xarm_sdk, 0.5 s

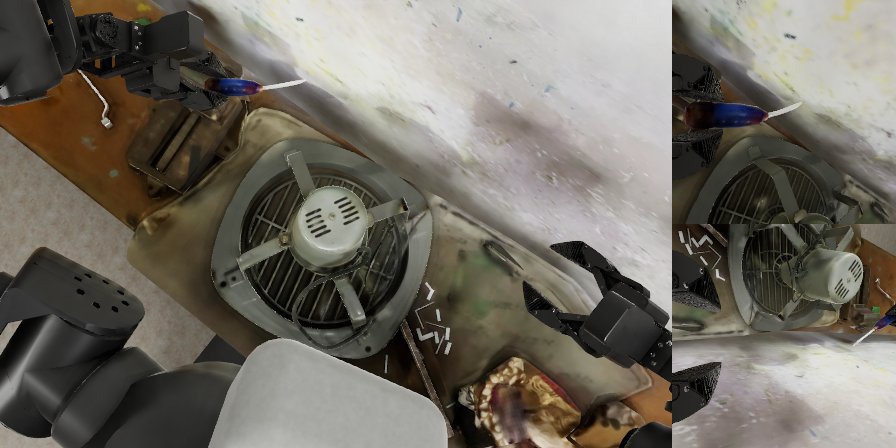R 411 -119 303, 21 66 -72, 95 3 30, 52. L 367 413 215, 42 -33 -84, -76 -64 -13, 27. Camera 164 32 1105, 15 12 -98, 61 -79 0
right.set_servo_cartesian([410.6, -119.1, 303.4, 157.2, -38.5, 106.3])
right.set_gripper_position(481)
left.set_servo_cartesian([366.6, 413.3, 214.8, -171.1, -31.4, -54.8])
left.set_gripper_position(250)

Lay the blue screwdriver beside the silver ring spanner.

right.set_servo_cartesian([410.7, -118.9, 303.6, 157.1, -38.5, 106.2])
right.set_gripper_position(491)
left.set_servo_cartesian([286.8, 534.1, 198.3, -167.8, -32.7, -23.6])
left.set_gripper_position(0)
